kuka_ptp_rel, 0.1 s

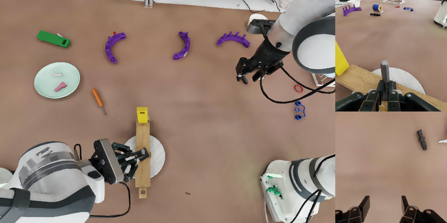R joints 39 -23 -12 -153 -5 130 30, 339 -347 207, 0 1 -100, 3 -100 -1, 58. L joints -61 10 -23 -154 151 139 -165, 94 37 83, 36 -74 -57, -90 -44 0, 12. Camera -3 7 706, 38 -11 -92, -4 -99 10

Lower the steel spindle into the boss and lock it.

R: GRIP(57.6)
L: PTP_REL {A1 1.12, A2 0.05, A3 -1.04, A4 0.06, A5 -0.01, A6 0.25, A7 0.10}
L: GRIP(0.0)
